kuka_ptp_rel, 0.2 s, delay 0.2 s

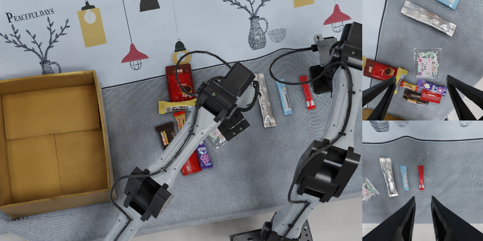R joints -30 116 106 -74 -4 -29, 363 -426 128, 13 1 -99, -2 -100 -1, 33. L joints -49 146 150 -83 1 17, 343 -166 101, 12 -15 -98, -91 -40 -5, 98. Camera 32 3 1419, 23 -4 -97, -19 -98 0

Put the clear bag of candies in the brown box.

R: PTP_REL {A1 -0.11, A2 -0.04, A3 -0.13, A4 0.10, A5 -0.29, A6 -0.08}
R: GRIP(32.4)
L: PTP_REL {A1 0.08, A2 -0.42, A3 -1.57, A4 1.21, A5 0.28, A6 0.18}
